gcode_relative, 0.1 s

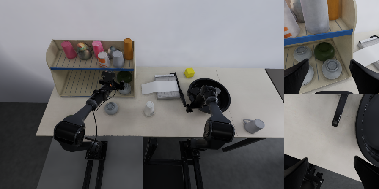R 233 -332 152, 1 7 -100, 39 -92 -6, 92. L 395 182 245, 83 -24 -51, -29 -96 -2, 82. Camera -181 33 1017, 52 -2 -86, -1 -100 2

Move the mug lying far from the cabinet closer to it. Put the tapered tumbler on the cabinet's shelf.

T1 G91 G1 X-1.9 Y-14.1 Z0.2 A0.0 B-0.2 C-1.3 S92.4
T2 G91 G1 X-4.0 Y-6.0 Z-3.0 A0.0 B0.0 C-0.9 S80.8
